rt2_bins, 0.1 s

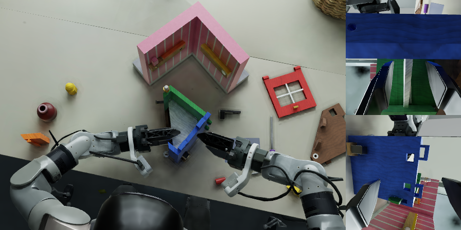R 237 -75 137, 18 93 -31, 5 31 95, 82. L 249 -5 75, 32 -95 -1, -1 1 -100, 42. Camera 77 -32 936, 25 5 -97, 20 -98 0

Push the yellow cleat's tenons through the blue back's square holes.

0 128 128 128 128 128 128 2 128 128 128 128 128 128 122
